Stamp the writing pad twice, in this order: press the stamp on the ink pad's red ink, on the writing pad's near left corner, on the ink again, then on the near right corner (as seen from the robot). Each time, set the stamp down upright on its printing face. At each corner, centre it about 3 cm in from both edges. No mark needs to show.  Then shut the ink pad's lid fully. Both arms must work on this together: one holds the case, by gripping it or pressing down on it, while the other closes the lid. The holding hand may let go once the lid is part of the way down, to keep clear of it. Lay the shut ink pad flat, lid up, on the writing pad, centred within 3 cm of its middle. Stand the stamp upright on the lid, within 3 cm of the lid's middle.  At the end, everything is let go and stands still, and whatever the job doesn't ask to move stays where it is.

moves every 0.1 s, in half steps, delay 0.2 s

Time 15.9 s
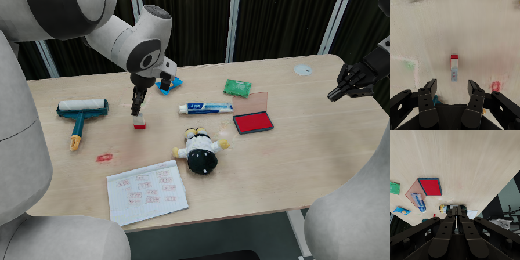C548 R597640407431570485521500402001e582530336 L451662421470595501496500400053e448531329

L497492495
L497492495
L497492495
L497492495
L499492496
L501494496
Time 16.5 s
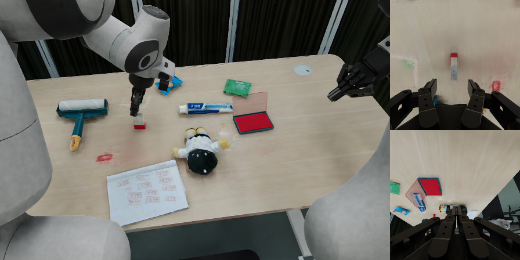C548 R597640407431570485521500402001e582530336 L450662421470595501496500400053e448531328

L505496497
L506500497
L506502499
L504502501
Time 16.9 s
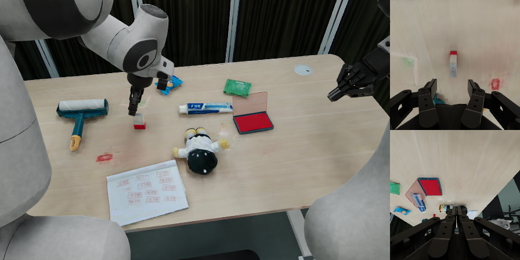C548 R597640407431570485521500402001e582530336 L449661420470595502496500400053e448530327

hold
hold
hold
hold
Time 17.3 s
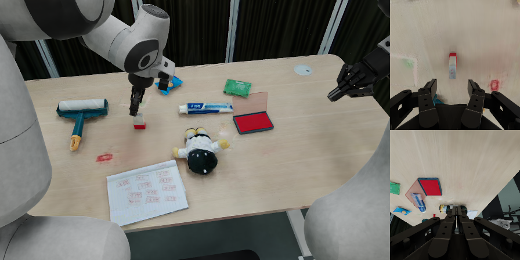C548 R597640407431570485521500402001e582530336 L450661420470595501496500400053e448530327

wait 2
L500508502
L502512502
L502528502
L502542502
L501554504
L501560506
L501560508
L501548510
L500540512501500504494
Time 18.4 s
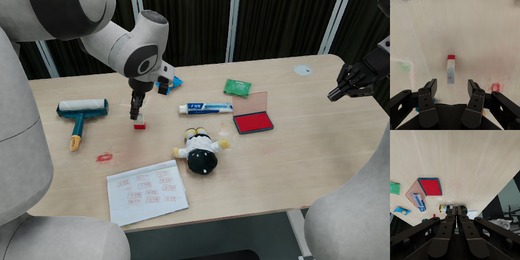C548 R597640407431570485521500402001e582530336 L450666419471596501495499400053e448531329

L498534514503498505494
L498532516503498505494
L498532516503498505500
L498532516503498505500
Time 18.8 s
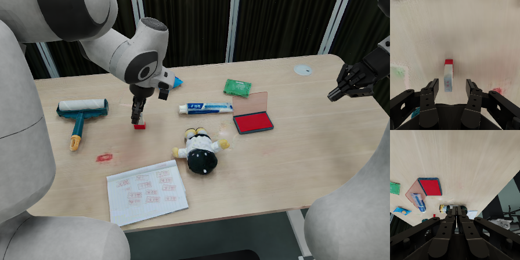C548 R597640407431570485521500402001e582530336 L450670418472596500495498400047e448533332

L498534518503498506500
L499528518505498507490
L499524518505498507490
L499520520505498505490
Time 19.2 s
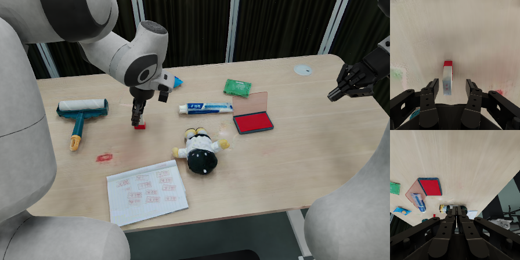C548 R597640407431570485521500402001e582530336 L450672418472596500495498400046e448534333

L499518520503498505500
L497516520503498505500
L500516516
L500514512
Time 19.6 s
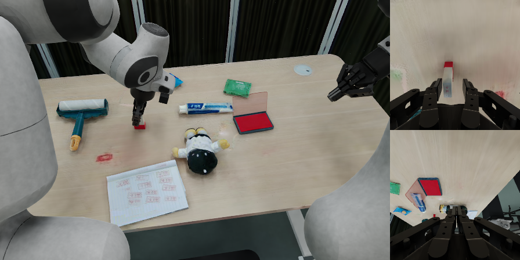C548 R597640407431570485521500402001e582530336 L450673418471596500495499400036e449535333

L501508508
L501502504
L500496502
L500494498500500500464
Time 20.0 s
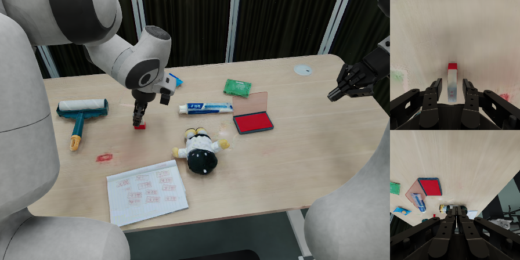C548 R597640407431570485521500402001e582530336 L450676420470595501496500400036e449536336

L501494496500500500464
L501494496500500500466
L501494494500500500480
L499494494500500500486
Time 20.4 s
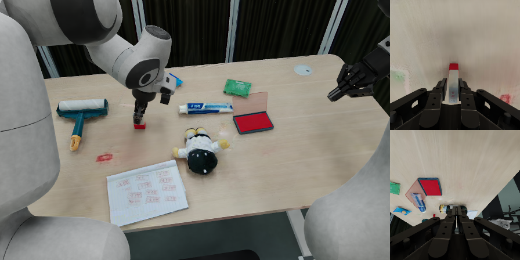C548 R597640407431570485521500402001e582530336 L450676421470595501496500400017e449537336

L499494494500500500486
L499494494500500500486
L499494494
L499494494
L499494494
L499496494
L499496494
L499498494
L501498496
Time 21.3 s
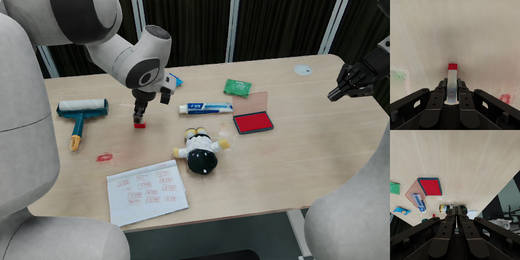C548 R597640407431570485521499402001e582530336 L450675421470595501496500400014e449537336

hold
hold
hold
hold
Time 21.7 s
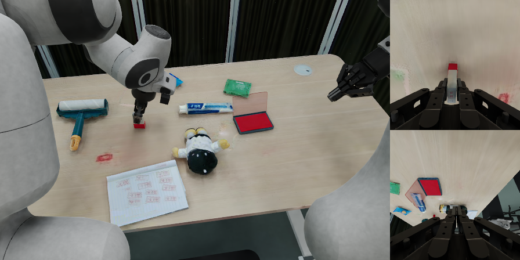C548 R597640407431570485521499402001e582530336 L450675420470595501496500400014e449536335

L500494500
L500486500
L506470501
L510454501
L529442506498498500490
L549438511496496499490
L573450514496492499490
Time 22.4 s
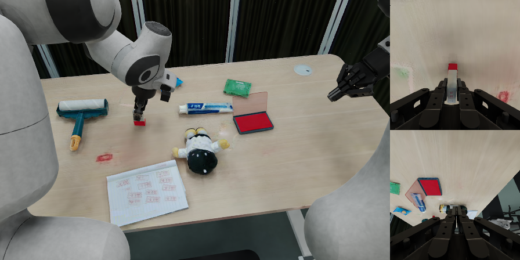C548 R597640407431570485521499402001e582530336 L451672421469595503495501400014e449535334

L590464523496492499490
L593480525496490497490
L598494524494490497490
L600506524494490497490
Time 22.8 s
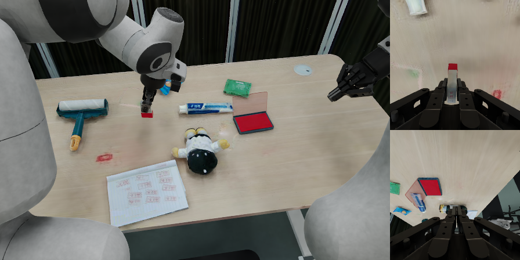C548 R597640407431570485521499402001e582530336 L460663423469595503497502400014e451532330

L602514524494488497490
L582522524494490497490
L584526520492490497490
L588526518492490497490
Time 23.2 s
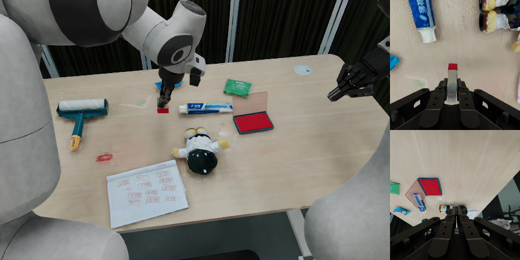C548 R597640407431570485521499402001e582530336 L473660424468595503500503400014e456533331

L599524516492488497490
L587520514494490497490
L591520513494490497490
L593520511492490497490
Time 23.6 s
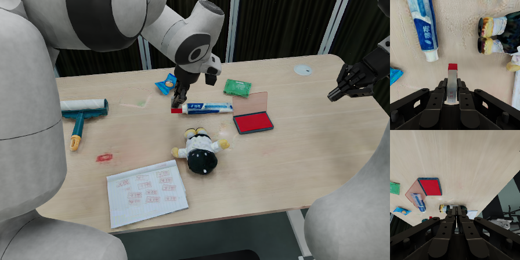C548 R597640407431570485521499402001e582530336 L484661424468595502503503400014e460536333

L602520508492490497490
L587520510492490497490
L592522509492490497490
L596522509492490497490
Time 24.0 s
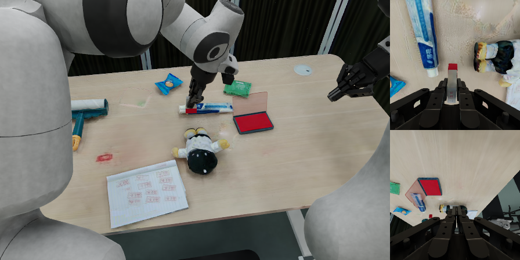C548 R597640407431570485521499402001e582530336 L496660424468595501506503400014e464538335

L604522508492488497490
L590522509492490497490
L594522507492490497490
L598522508492490497490
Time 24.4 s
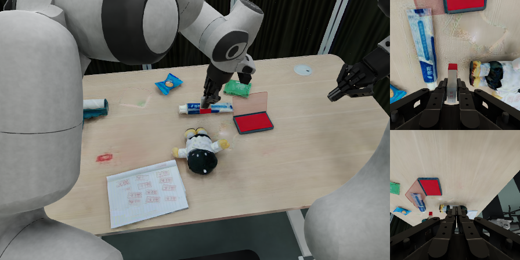C548 R597640407431570485521499402001e582530336 L508660423468595500509503400014e469542336

L604522506493488495490
L590522507493490495490
L594524507492490497490
L596524505492490497490
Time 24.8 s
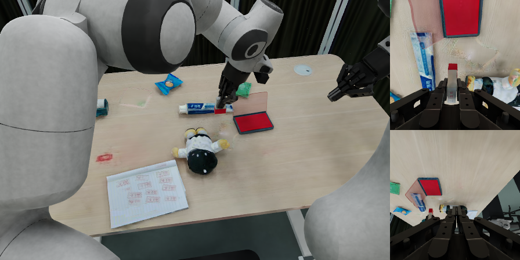C548 R597640407431570485521499402001e582530336 L520660423469595499512503401014e474546338

L606524505492490497490
L590524507492492497490
L590532505490490497490
L586538504490490497490
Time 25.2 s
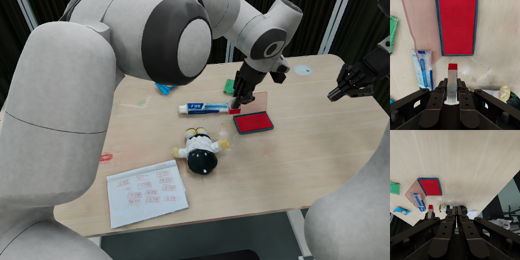C548 R597640407431570485521499402001e582530336 L532660422468595499515504401014e480552339

L578540505490490497490
L570548506492492497490
L560552506493492495490
L548550505493494495490
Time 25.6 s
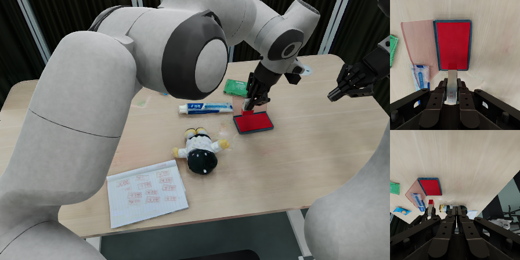C548 R597640407431570485521499402001e582530336 L542662422468595498518503402014e486558341

L532548504492494497490
L522544503492496497490
L516542502492496497490
L514534502492496497490
